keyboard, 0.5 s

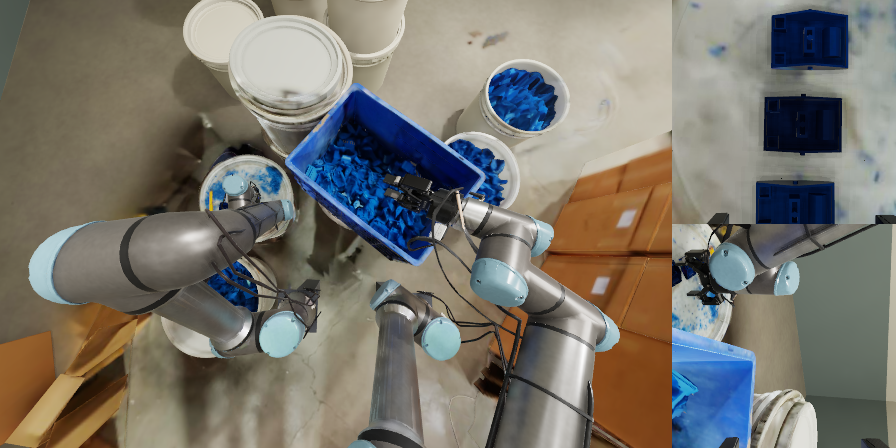R 130 473 165, -83 31 47, -27 -95 16, 70. L -394 921 215, -13 99 -1, -6 0 100, 81. Camera 1308, -1 99 13, 100 1 0

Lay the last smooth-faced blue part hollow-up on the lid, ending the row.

L> a24 r99 w2 l4
